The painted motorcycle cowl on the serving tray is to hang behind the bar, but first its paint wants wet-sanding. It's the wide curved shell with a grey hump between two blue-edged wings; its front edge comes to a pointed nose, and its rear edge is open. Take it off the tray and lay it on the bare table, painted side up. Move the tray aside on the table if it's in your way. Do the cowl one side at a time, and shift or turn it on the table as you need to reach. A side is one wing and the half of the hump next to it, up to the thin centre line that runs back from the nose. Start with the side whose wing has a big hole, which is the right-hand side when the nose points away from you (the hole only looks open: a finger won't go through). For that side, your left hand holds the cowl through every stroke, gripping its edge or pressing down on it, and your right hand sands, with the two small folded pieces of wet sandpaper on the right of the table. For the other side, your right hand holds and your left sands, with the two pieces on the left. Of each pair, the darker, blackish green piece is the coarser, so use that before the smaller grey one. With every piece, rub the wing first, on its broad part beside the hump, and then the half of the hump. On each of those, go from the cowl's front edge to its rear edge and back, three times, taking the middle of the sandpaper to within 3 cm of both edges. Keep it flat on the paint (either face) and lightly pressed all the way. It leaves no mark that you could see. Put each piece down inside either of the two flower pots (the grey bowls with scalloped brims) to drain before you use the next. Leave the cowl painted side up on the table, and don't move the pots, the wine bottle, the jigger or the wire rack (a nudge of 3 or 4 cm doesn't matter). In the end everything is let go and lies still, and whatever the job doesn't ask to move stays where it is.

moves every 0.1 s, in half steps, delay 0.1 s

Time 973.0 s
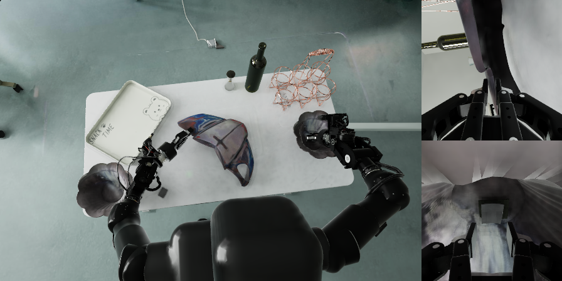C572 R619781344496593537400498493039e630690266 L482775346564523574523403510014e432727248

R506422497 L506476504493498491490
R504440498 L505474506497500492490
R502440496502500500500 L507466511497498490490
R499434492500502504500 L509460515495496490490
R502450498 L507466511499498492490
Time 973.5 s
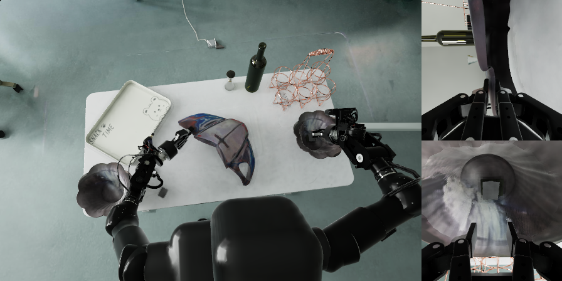C572 R619765342495593537400497493039e634681262 L484772346564525573515403520011e430727246

R500462494503506506500 L505462510500500494491
R491464485503510514500 L507454513499498494491
R489470483504516522500 L505436510500498494492
R488482481504520526500 L501432506504498496493
R486492475504520528500 L494440503506490499493
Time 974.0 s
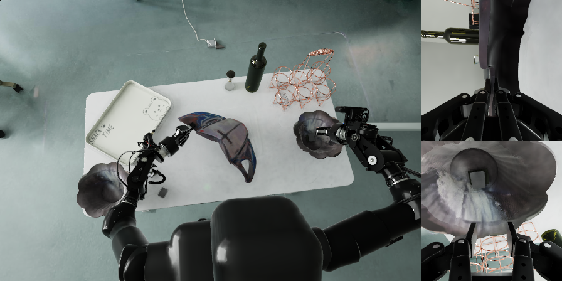C572 R616756340486590541401483502039e637676256 L485764348564525573510403524007e429726244

R484494475506520529500 L490450501506484499494
R486496473504522528500 L489466493504474498494
R484496473504522530500 L485476493504466498494
R484496475504522530500 L489480489504464496494
R484496473504522530500 L489480489506464497495
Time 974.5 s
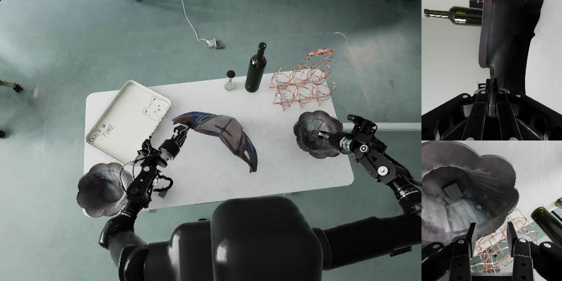C572 R611753335470581550412456519039e639672248 L481758347546526585507404526006e428729234

R482498472504520530500 L489480489506464497495
R484498473504520530500 L489480489504464496495
R482498474504522530500 L491480489504464496495
R480500472504522530500 L491480491506464497495
R474504476504520530500 L493484493506468497495e537514493
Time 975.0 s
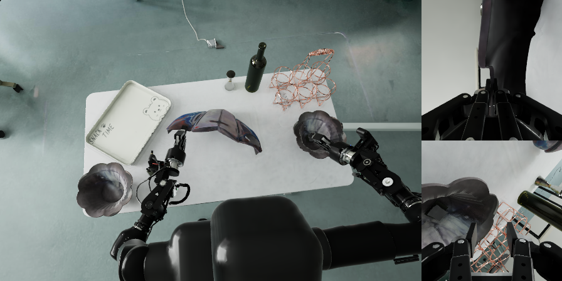C572 R605752329459568561434432532039e640669242 L476759343515525596499403526006e437735226

R470508477504520530500 L493486493506472497495e534512499
R459510483504520530500 L492492497506478499495
R453516482503520532500 L492500499506482499495
R445520487503520534500 L496508502504490498495
R441524487503520534500 L496516504502494498495
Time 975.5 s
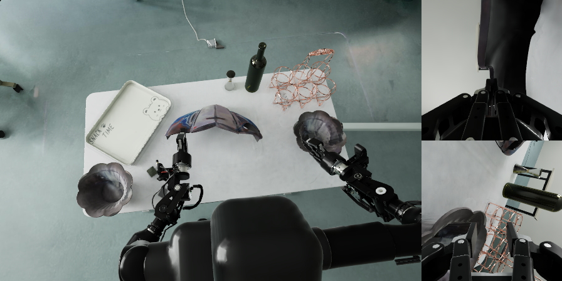C572 R597753326455552573463415538039e641672242 L474760341496524597493403523006e445738224

R435522489503520534500 L496524502
R435524489503520534500 L498526500
R435524491503518534500 L498524496502500504494
R435524491503520534500 L497520492
R435524491503520534500 L499518488500500506494
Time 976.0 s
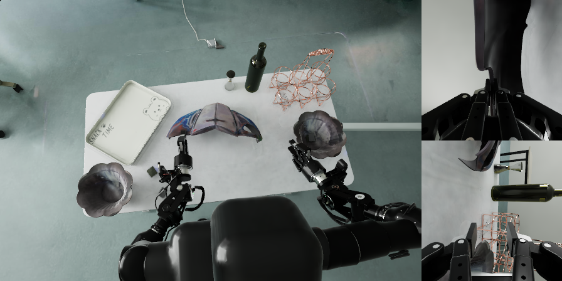C572 R583758324458536583496407538039e639687244 L474767341494523597493403522007e448738224

R435522491505520535500 L499514488500502506493
R458516493502512520500 L499508492
R462514493501510518500e476562470 L497510492500500506514
R466510499504514520500e471568461 L497510492500500506511
R465522489500514522500 L497506494501500506507e492498501
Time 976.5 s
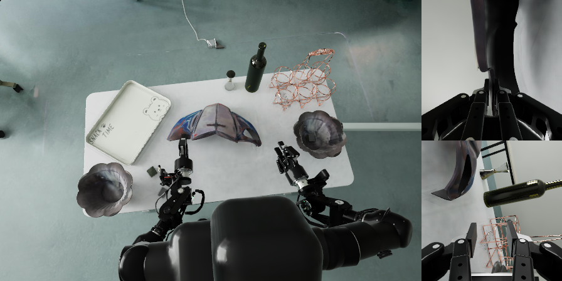C572 R572761324464523590521408532039e634704241 L474771338494525597498403524014e448738222

R475514492499508514500 L496492502504500504500
R488504499500502506500 L496492502503502506500
Re492516471 L496496500505502510500
Re491518463 L496500498505502512500
R500506494 L496500498503500510500
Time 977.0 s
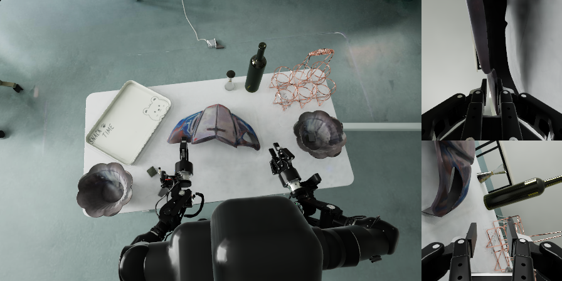C572 R568762323466520592530410531039e630712236 L474774336494525597504403525018e446738222

R499506494 L496496500503500508500
L496498500503502508500
Re489516465 L496500500503502508500
Re485518459 L496502498501500508500
R502508494
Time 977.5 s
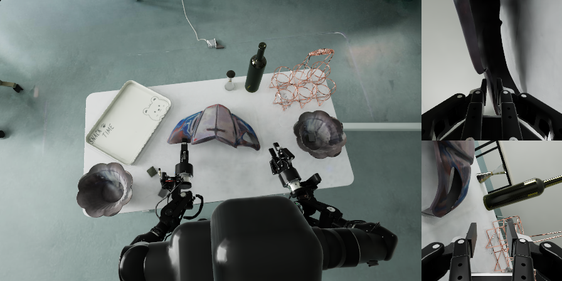C572 R568763323466520592530410531039e629714232 L474776335494524597512404524018e446738222

hold
R502496502
R502498502
hold
hold
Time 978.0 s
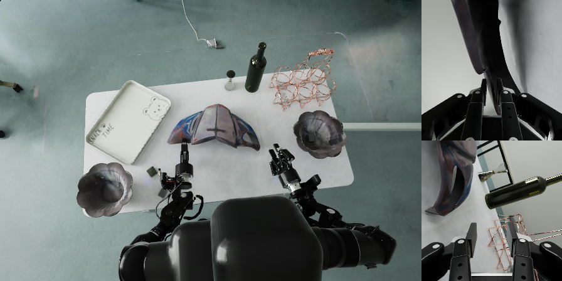C572 R568763323466520592530410531039e628715230 L474776335494524597513404524018e446738222

hold
hold
hold
hold
L498500502500500500518
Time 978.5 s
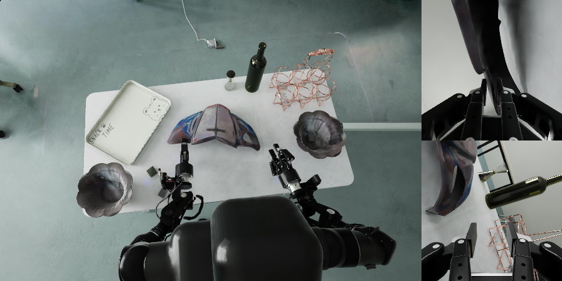C572 R568763323466520592530410531039e628715230 L474776334494524597513404524018e446738222

L498500502500500500518
L498496502502500500511
L500490504
L500492504
L500494502
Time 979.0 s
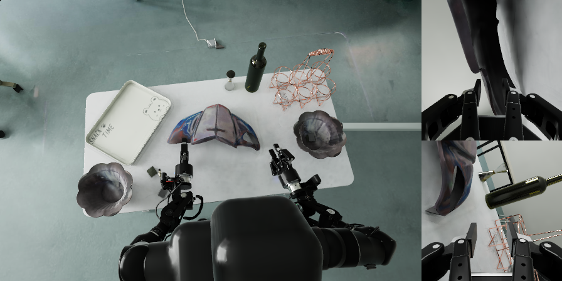C572 R568763323466520592530410531039e628715230 L474777334493524597513404525035e446738222

L500496502
L500496502
hold
R492502499502502496500 L500496494
R484506499502504494500 L501496488
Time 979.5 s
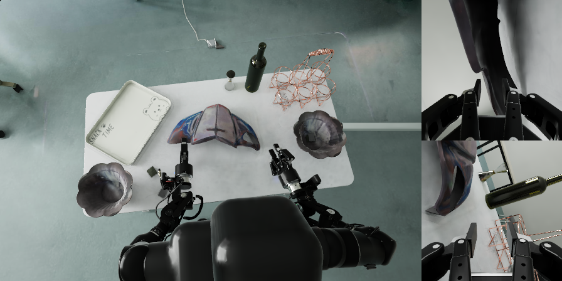C572 R568763323466520592530410531039e627717229 L474776334493524597513404524035e446738221

R460516499503506488500 L500496470
R444520499503508482500e441558487 L502494456
R430524498506508480500e425566484 L495492457494506501500
R432528496503510482500 L489492465492510503500
R436526495501508484500 L486488473494510503500e479488462
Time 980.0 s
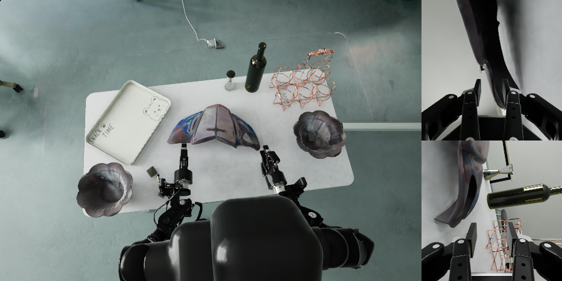C572 R557769322476522595516405526039e616727228 L474774327496525597514404526035e442736216

R435520505505508484500e418546497 L482490478490516505500e465480465
R431526506506508480500e392548475 L472488480485522507500
R448524502501508488500 L471486488489518507500
R469522513498506498500 L467484489487520509500
R483520533 L467482485483528509500e426450498
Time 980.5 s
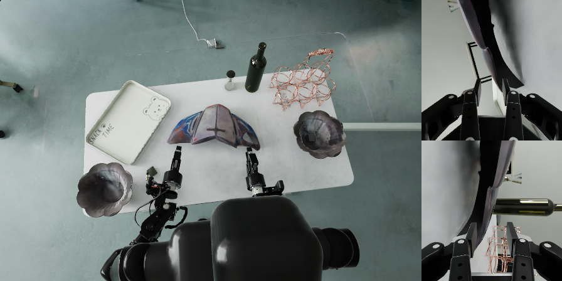C572 R544775323485522596503403522039e597737226 L469771322510535593522408532035e429730211

R489512539e463510511 L455472488485532513500
R491506535e467508507 L457476484483532513500
R494508528 L455476486483532515500
R494504528 L455476486483532515500
R497500518 L468484493489518509500
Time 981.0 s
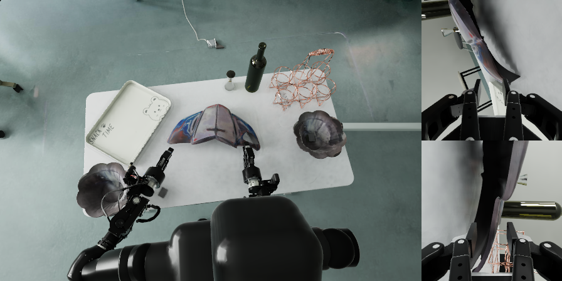C572 R542778331485522597503403522039e590739229 L461766318531551580539416538035e412715213

R497498508 L472486494491516509500
L479488488487520507500
L466484495491518509500
L478492498496510506500
Re493502491 L482494499496508504500
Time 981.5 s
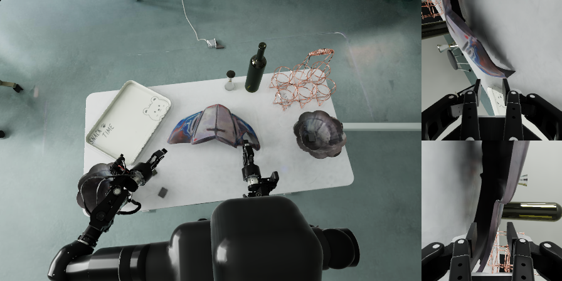C572 R541778332485522597503403522039e589739231 L455762316540560569550422538035e404704216

Re491502491 L486494495494510503500
R500502496 L482492499494510505500
L484494499494510503500
L484492499496508504500
L482492499496508504500
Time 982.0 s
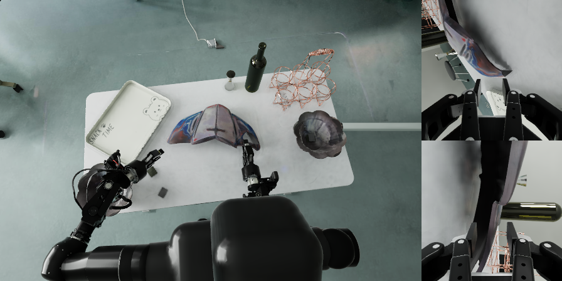C572 R541778332485521597503402522039e588739230 L452760314545564562555425537035e402699218

L488496499496506504500
L490498501
hold
hold
hold
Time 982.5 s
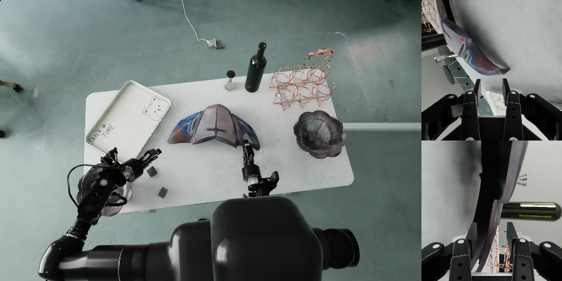C572 R541778332485521597503402522039e588739230 L450759314546566559558427536035e401697220

hold
R500500502500500498460 L498502498498498502525
R500500500500500498460 L496504498498498506525
R500500500500500500474 L494502496495498512517
R500502500500500500486 L491504491491496517500
R500500502500500502486 L487504489488494523500
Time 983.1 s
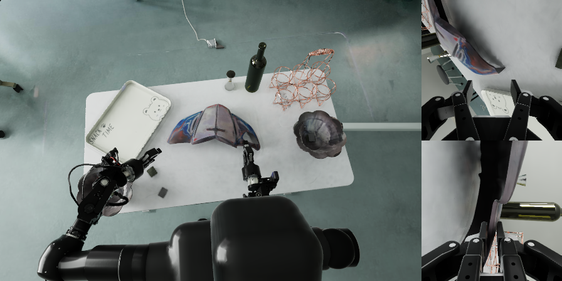C572 R541778332486521597503402522014e588739230 L449761313540571558561432540059e401696221

R500496504500502506486 L485504487486494529500
R501488510501504514490 L487502487486494529500e493472536
R503482516504504520490 L489500491486494529500e490444553
R502478520504504520488 L481498492487494531500
R502478522502504520490 L478488502491494531500
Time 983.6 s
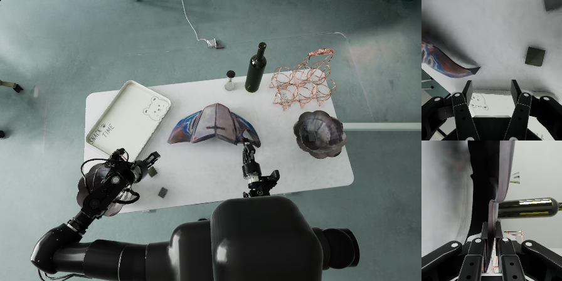C572 R542775335485518597514403520010e587739230 L445765307518587546572457554060e400688229

R502470526503504518491 L473484506491492533500
R502466528503502516492 L473480510491492535500e539384608
R500458520501502510493e518498522 L473480508489492537500e559386615
R499446514504500504493e524496520 L473480508489494541500e578392619
R499444510504494500494 L473480512490496543500e593406612
